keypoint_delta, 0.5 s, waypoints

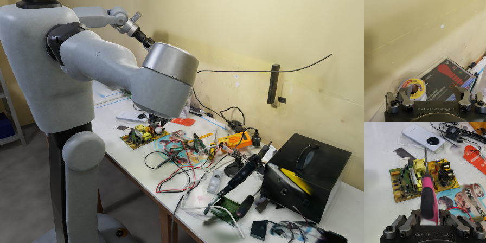R -99 542 926, -24 77 59, 91 -2 40, 30. L -113 414 1478, 74 67 -2, -4 1 -100, 71. Camera 684, 0 49 87, 100 0 0

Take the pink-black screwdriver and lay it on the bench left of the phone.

R476506607538496521482493498 L508496436394526433498525406
